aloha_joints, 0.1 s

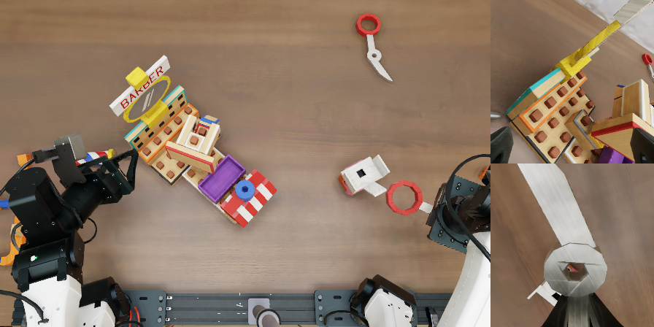R joints -31 60 65 -82 -2 82, 158 -336 206, 21 -10 -97, -90 38 -23, 15. L joints 17 41 24 -17 35 -19, 265 225 170, 81 -36 -46, -4 -82 57, 79. Camera 32 -2 896, 29 -1 -96, 0 -100 1
[0.291, 0.718, 0.417, -0.297, 0.615, -0.329, 0.83, -0.543, 1.049, 1.139, -1.433, -0.031, 1.429, 0.16]

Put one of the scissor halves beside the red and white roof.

[0.291, 0.718, 0.417, -0.297, 0.615, -0.329, 0.83, -0.408, 0.989, 1.156, -1.514, -0.020, 1.465, 0.00]
